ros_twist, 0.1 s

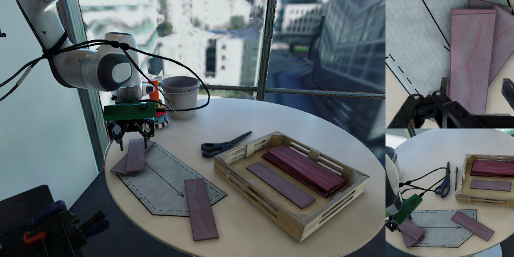R 457 201 42, -3 -1 -100, -88 47 2, 70. Camera 202 -431 463, 54 69 -47, 78 -62 -1

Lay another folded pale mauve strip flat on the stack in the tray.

twist: {linear: {x: 0.001, y: -0.001, z: -0.027}, angular: {x: 0.00, y: 0.00, z: 0.00}}
gripper: {position: 0.069}
